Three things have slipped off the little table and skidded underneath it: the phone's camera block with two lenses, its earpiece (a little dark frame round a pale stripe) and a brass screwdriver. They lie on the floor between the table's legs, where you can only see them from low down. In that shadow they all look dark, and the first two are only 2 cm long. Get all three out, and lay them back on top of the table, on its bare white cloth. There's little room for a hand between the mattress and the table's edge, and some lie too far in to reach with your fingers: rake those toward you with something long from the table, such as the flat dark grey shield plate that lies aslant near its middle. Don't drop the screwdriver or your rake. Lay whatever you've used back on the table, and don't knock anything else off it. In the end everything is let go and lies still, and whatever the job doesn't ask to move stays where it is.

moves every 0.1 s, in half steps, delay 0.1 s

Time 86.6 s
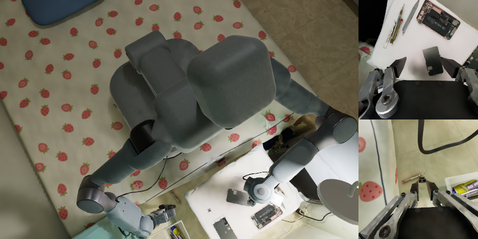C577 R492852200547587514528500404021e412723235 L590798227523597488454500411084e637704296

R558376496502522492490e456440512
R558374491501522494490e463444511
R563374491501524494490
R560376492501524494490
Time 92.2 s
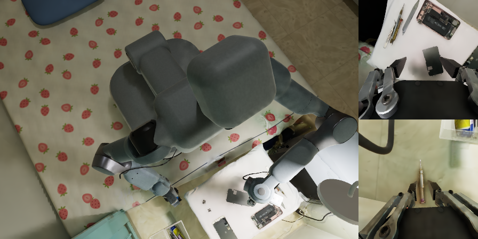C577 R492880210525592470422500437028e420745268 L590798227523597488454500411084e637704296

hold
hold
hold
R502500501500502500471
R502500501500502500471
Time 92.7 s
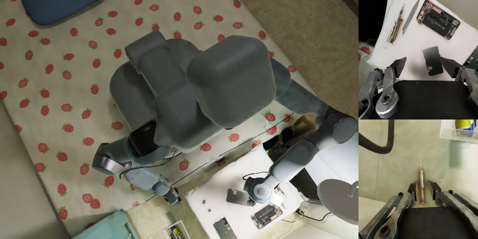C577 R492880210525592470422500437023e420745268 L590798227523597488454500411085e637704296

R502500501500500500483
R500500500500500500490
R500500500500500500490
R500500500500500500490
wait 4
R502490496
R504482493
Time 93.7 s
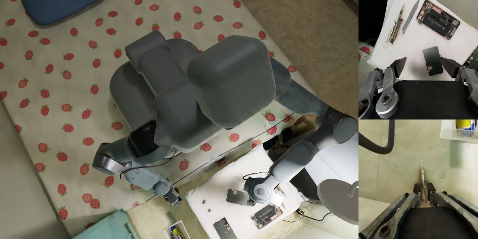C577 R493879210525592470422500437011e419745268 L590798227523597488454500411085e637704296

R503450481498500499490
R500424473497498496490
R500394464492496489490
R498376463490494488490
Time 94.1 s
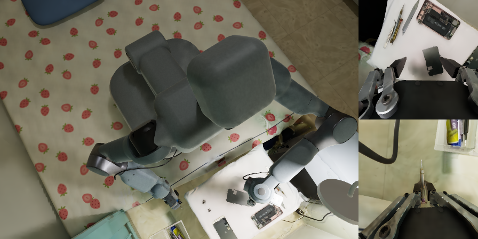C577 R492865205528590468423501437011e413738267 L590798227523597488454500411085e637704296

R516370477491494491490
R536366482492496494490
R552366495495496493490
R555368494494496495490
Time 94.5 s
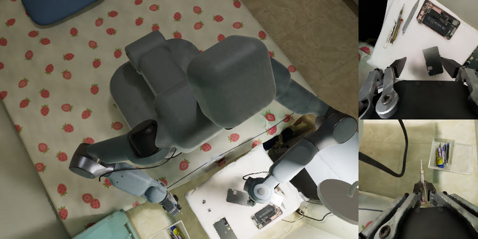C577 R495843201532588464424501435011e404728265 L590798227523597488454500411085e637704296

R559370498494496495490
R564372498492496494490e484468470
R586398512496496498490e514512462
R609424528503496504490
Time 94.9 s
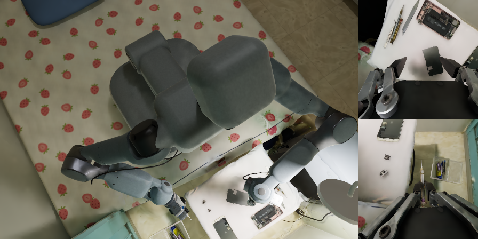C577 R508816201533586461425498434011e404726259 L590798227523597488454500411085e637704296

R631460546510496503490
R635486548511496505490e598566386
R628504549509494509490e617564389
R630508548509494509490
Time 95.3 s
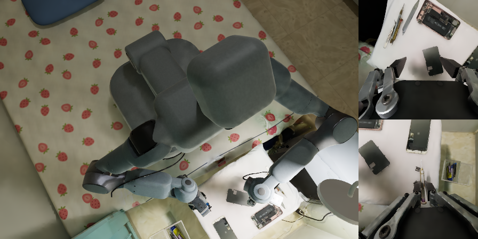C577 R530812210529590468426500433011e418737248 L590798227523597488454500411085e637704296

R581526530506496505490
R536542509e538506465
R500540500e509484460
R496522498
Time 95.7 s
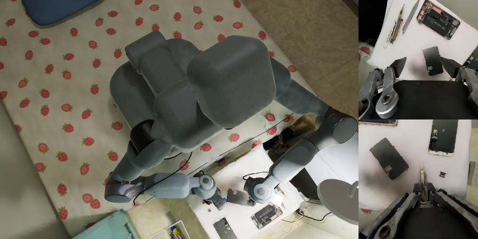C577 R545818215528592472427501432011e433745238 L590798227523597488454500411085e637704296

R499510497
R498504499e502494487
Re502494487
hold
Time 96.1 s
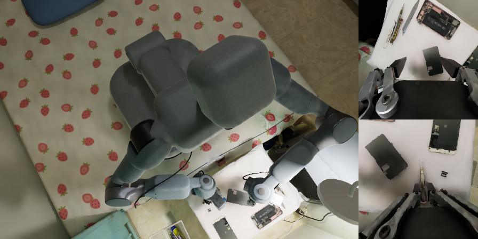C577 R545819215527592472427501432011e434743235 L590798227523597488454500411085e637704296

hold
hold
R498500499500500500521
R500500500500500500521
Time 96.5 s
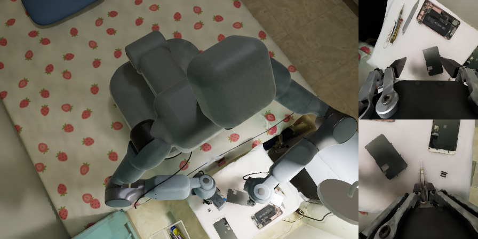C577 R545820215527592472427500432012e434743235 L590798227523597488454500411085e637704296

R500500500500500500518
R500500500500500500506
hold
hold
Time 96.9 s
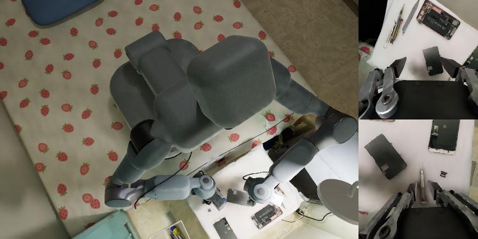C577 R544820215527592472427500432031e434743234 L590798227523597488454500411085e637704296

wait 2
R499490502
R499480502
R498456504e499476466
R494434504e497468456
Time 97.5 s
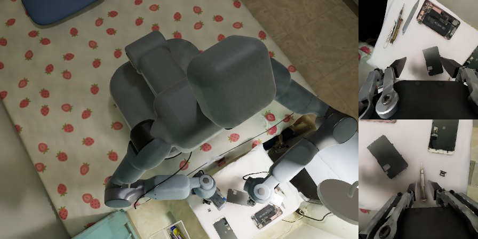C577 R544817216527592472427501432031e433742234 L590798227523597488454500411085e637704296

R495418506
R493414514
R496434512e499472466
R500456504e503468459
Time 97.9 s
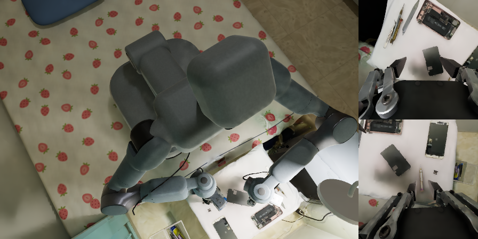C577 R542800218527592472427501432031e432737227 L590798227523597488454500411085e637704296

R498480499
R500492500
hold
hold
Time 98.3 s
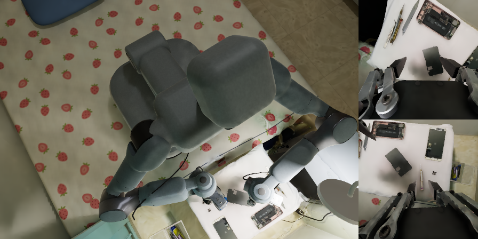C577 R542798218527592472427500432031e432733223 L590798227523597488454500411085e637704296

hold
hold
hold
hold
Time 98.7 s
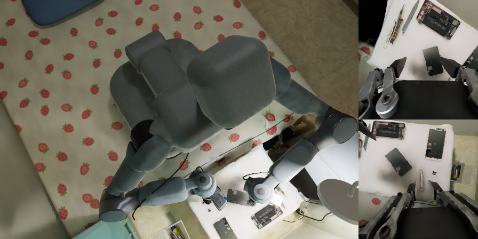C577 R542798218527592472427500432031e432733223 L590798227523597488454500411085e637704296

hold
hold
hold
hold
